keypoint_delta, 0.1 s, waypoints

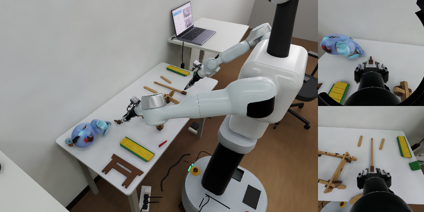R 206 898 1200, -44 85 28, 52 -2 85, 40. L -245 918 885, -65 70 29, 41 0 91, 42. Camera 962, 0 67 74, 100 0 0

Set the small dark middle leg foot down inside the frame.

R497510503503503491509505498 L500499500501500504498500495
